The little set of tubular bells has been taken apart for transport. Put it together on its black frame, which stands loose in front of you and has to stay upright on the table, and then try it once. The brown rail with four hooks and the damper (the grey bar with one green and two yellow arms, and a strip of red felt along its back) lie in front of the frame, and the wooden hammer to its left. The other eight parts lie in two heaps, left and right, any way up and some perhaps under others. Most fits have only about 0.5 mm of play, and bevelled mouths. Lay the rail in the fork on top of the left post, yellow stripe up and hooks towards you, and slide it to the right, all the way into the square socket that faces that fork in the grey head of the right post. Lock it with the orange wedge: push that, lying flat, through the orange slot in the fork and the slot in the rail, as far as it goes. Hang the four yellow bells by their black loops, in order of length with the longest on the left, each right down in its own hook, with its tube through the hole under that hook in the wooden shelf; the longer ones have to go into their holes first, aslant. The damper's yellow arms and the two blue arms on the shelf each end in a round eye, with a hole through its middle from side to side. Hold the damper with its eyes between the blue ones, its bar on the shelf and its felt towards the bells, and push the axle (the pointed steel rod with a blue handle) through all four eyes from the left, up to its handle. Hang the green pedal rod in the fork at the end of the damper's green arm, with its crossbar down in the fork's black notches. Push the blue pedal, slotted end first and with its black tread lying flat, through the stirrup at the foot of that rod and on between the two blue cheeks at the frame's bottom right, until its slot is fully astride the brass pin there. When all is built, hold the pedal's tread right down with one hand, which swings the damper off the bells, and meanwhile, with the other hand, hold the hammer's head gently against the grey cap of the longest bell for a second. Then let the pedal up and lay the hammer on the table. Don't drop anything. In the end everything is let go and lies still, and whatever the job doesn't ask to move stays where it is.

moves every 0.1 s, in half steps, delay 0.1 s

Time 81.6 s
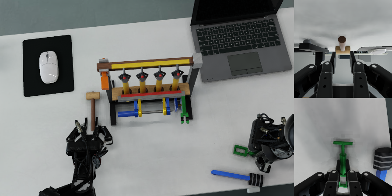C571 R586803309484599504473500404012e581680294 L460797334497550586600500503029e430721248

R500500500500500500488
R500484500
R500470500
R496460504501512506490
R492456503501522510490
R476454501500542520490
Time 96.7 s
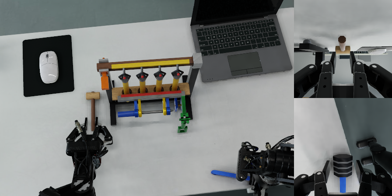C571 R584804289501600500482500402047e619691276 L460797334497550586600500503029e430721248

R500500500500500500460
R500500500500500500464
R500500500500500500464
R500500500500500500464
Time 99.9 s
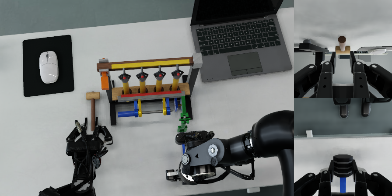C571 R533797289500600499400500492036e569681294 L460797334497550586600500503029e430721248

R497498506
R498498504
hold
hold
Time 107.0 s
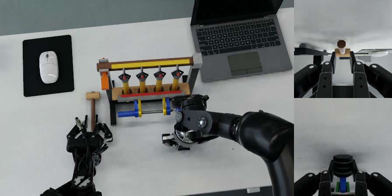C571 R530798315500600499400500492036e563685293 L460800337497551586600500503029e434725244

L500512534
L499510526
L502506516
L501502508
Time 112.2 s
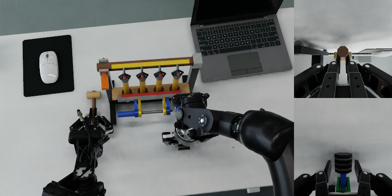C571 R531795315500600500400500492049e563682293 L461798342499550586600499502012e435724246

R498480498508500501500 L475416457506522501490
R498492500 L475404437508534499490
L478400427508544499490
L484398426510548499490
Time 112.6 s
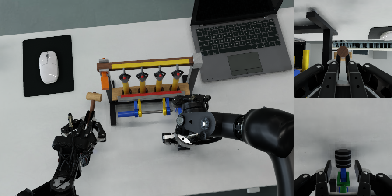C571 R531792315500600505400500493049e564678293 L461780333519546587598496481012e416714239

L511396437512550499490
L530400445512552499490
L563404473514552498490
L581412497514550498490
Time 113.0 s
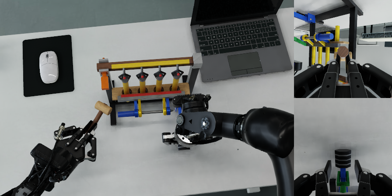C571 R531792315500600505400500493049e564678293 L468760320552538577584496445012e404697233

L592430527512542497490
Re492494499 L585444552510532497490
Re490494499 L554466553506520497490
L523478547506512499490
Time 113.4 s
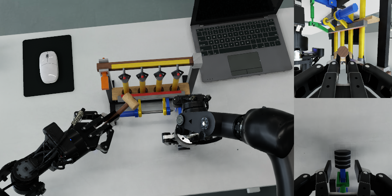C571 R531792315500600504400500493049e563678293 L484748325572533562565499424012e405695241

L503492527
L503494512
L502498502
hold
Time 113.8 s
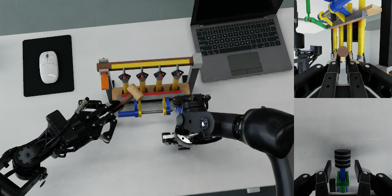C571 R531792315500600505400500493049e563677293 L486747329574531560563501422012e407696245

hold
hold
hold
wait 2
R500500500500500500460
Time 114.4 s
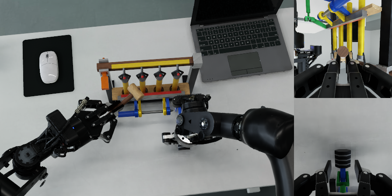C571 R531792315500600505400500493049e563677293 L486747330574531560563501422012e407696245

R500500500500500500460
R500500500500500500470
R500500500500500500489
hold
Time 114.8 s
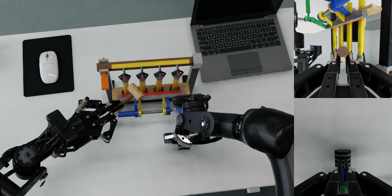C571 R531792315500600505400500493005e563677293 L486747330574531560563501422012e407696245

hold
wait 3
R500510500
R500520500
R502524498506500501500
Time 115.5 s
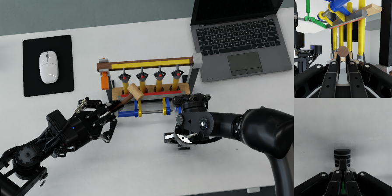C571 R530793316500600505400500493003e562678293 L486747330574531560563501422012e407696245

R502522496512498501500
R503520494512498499500
R503520492512500499500
R501516494510500501500 L496500504
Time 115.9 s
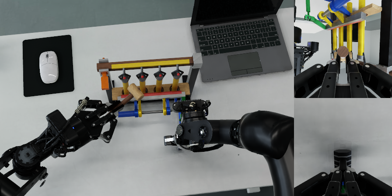C571 R530796316499599513400500493002e562680293 L486747330574531560563501422012e407696245

R501512492506500501500 L493500507
R502510496506500501500e510514501 L491498511
R502512496506498499500e512516501 L491498511502498500490
R503508494 L493498509
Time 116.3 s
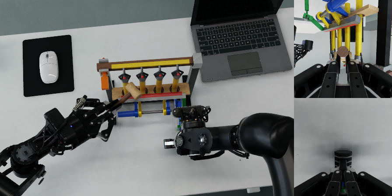C571 R530799316499598520400500492002e562682293 L484747331574531560563501422012e407696246

R501504494 L497500508
R501502494 L497500506
R501502494 L497498506
R500504496 L500498504
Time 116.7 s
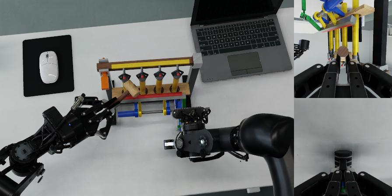C571 R530799316499598521400501492002e563682293 L483747332573531560563501422012e407696246

R500504496
R500502496
R501502494
R501502494
R500502496
R500502496
R500502496
R500502496
R501502494
R501502494
R500502496
R500502496
R500502496
R500502496
R501502494
R501502494
R500502496
R500502496
R500502496
R500502496
R500502496
R500502496
R500496496492500501500 L510500487
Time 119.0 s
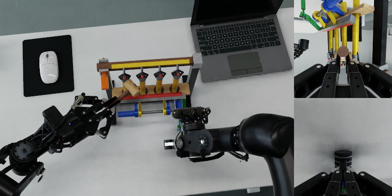C571 R530799316499598521400501492002e563682293 L483747332573531560563501422012e407696246

R500488496488500501500 L519500474
R502482504488502501500 L508508451498496502490
R501480506488502499500 L487518436496490502490
R501480508488502499500 L443538439492478501490
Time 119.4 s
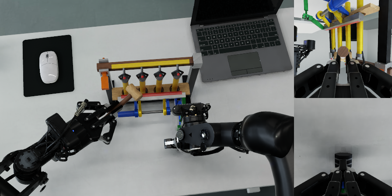C571 R531797315499599512400500492002e564681293 L484747327571531563566502425012e406695242

R499480508488502499500 L409556447490466503490
R501460506494502499500 L399580472487456507490
R504440504 L408594493485452504490
R528438501 L437604523486448502490
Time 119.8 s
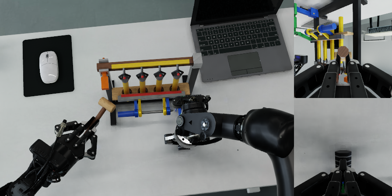C571 R531791315500600505400501492002e565677293 L466758322550537578584501446012e404696233

R552446502 L461610540486448502490
R575462499 L496608554486450500490
R585472498e545446493 L513610566488452501490
R591478494e544450489 L537602565492464497490
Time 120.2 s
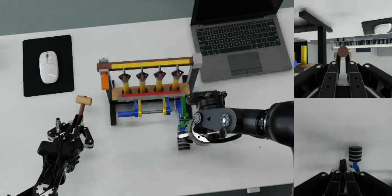C571 R542782314500600505400500492002e574667293 L454780332513546588599502484012e414711237

R589476496 L543594559494472497490
R587476494 L538570539496482498490
R587476492 L536546520498492498490
R553486496 L521530506
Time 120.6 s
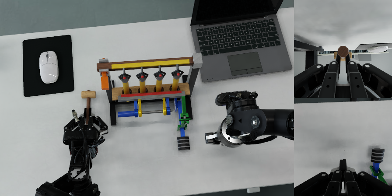C571 R559778312500600505400501492002e583659291 L457798342496550587600502503012e433724246

R516494498 L516522502
L510514499
L510510499
L510506499
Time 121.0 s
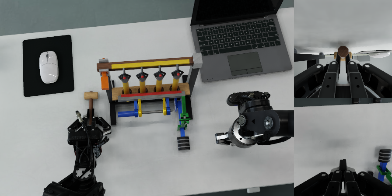C571 R564776312500600505400501493002e587657290 L458802343495550586600503504012e439726247

L510502499
L508500499
L508500499
L508500499
L508500499
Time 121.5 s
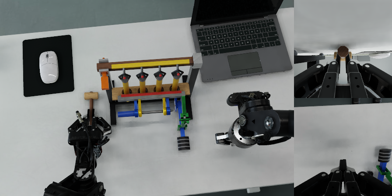C571 R564776312500600505400500493002e587657289 L458802343495550586600502504012e440726247

L506500499
L504500498
hold
hold
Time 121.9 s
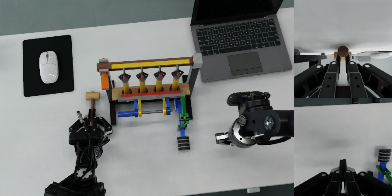C571 R564776312500600505400500493002e587657289 L459802343496550587600502503012e440727247

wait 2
L500500500500500500519
L500500500500500500519
L500500500500500500515
hold
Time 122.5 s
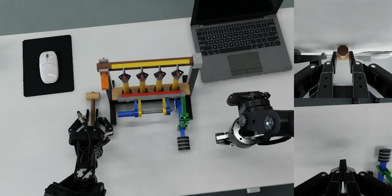C571 R564776312500600505400500493002e587657289 L460802342496550586600502503028e439726247

hold
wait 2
L500488480
L501476460
L484464446
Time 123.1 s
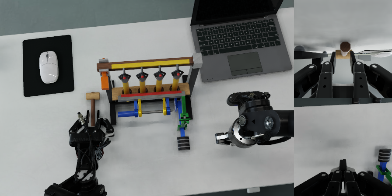C571 R564776312500600505400500493002e587657289 L461800340497550587600501503029e436726246

L468454444
L456444443
L452442442
L466466466e461482455
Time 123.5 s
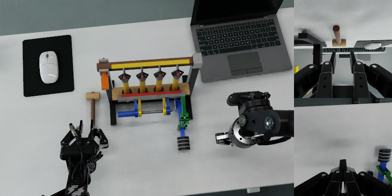C571 R564776312500600505400500493002e587657289 L456790329497550587600501503029e424722238

L481492488e489500473
L497506494
hold
hold
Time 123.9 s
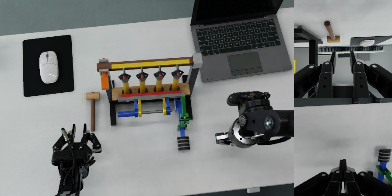C571 R564776312500600505400500493002e587657289 L453787326496550586600502503029e420720233

hold
hold
hold
hold
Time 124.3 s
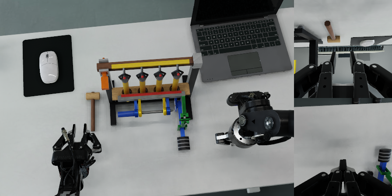C571 R564776312500600505400500493002e587657289 L453787326496550586600502503029e420720233

hold
R500500500500500500527
R500500500500500500527
R500500500500500500518
hold
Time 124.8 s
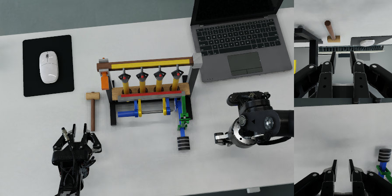C571 R564776312500600505400500493027e587657289 L453787326496550587600502503029e420720233

hold
hold
hold
hold
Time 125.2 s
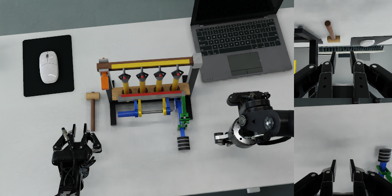C571 R564776312500600505400500493029e587657289 L453787326496550586600502503029e420720233

hold
hold
hold
hold
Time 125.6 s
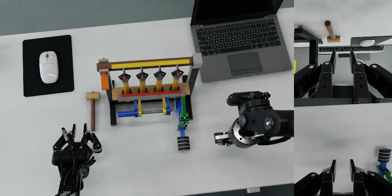C571 R564776312500600505400500493029e587657289 L453787326496550586600502503029e420720233

hold
hold
hold
hold
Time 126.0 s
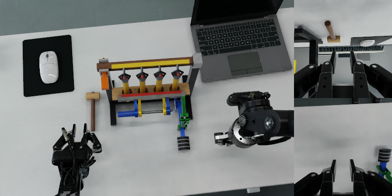C571 R564776312500600505400500493029e587657289 L453787326496550586600502503029e420720233

done
